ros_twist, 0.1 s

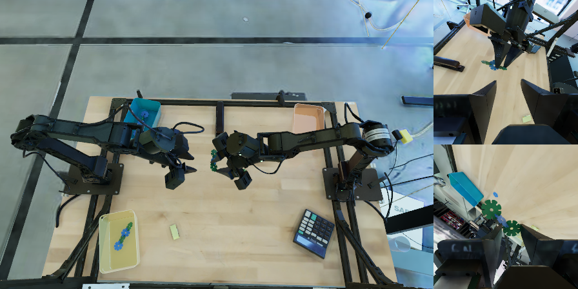R 1 24 185, 1 71 -70, -71 -49 -51, 32. L -17 102 247, -1 -70 -71, -95 -21 22, 42. Camera -305 16 1027, 42 1 -91, 2 -100 0

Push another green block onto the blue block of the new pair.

right_twist: {linear: {x: -0.005, y: 0.000, z: 0.012}, angular: {x: 0.03, y: -0.01, z: 0.00}}
right_gripper: {position: 0.026}
left_twist: {linear: {x: 0.002, y: 0.000, z: -0.027}, angular: {x: 0.08, y: 0.03, z: -0.01}}
left_gripper: {position: 0.042}
